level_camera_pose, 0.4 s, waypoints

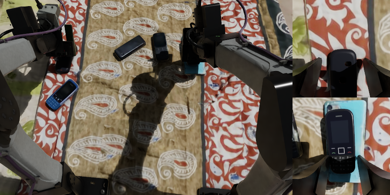R 140 615 384, -3 80 61, 100 3 0, 51. L -322 625 432, 6 72 70, 100 0 -8, 78. Camera 646, -4 94 35, 100 4 0
R535654346497580561600503500051 L419656358506572570600500492078

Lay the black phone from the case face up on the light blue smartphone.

R536654346499580560600502499063 L419656358506572570600499492079
